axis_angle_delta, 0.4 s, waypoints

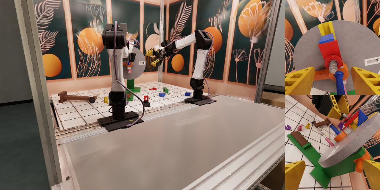R 344 -136 278, 29 91 -28, 77 -4 64, 92. L 373 44 305, 82 -57 1, -55 -80 -23, 57. Camera -667 608 328, 80 -54 -26, -55 -83 0

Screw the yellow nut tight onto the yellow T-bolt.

right position: 0.0 0.0 0.0; rotation: -0.86 0.50 0.14 0.1; gripper: 9.3
left position: -2.4 4.2 -2.2; rotation: -0.12 0.89 0.44 17.6; gripper: 5.1
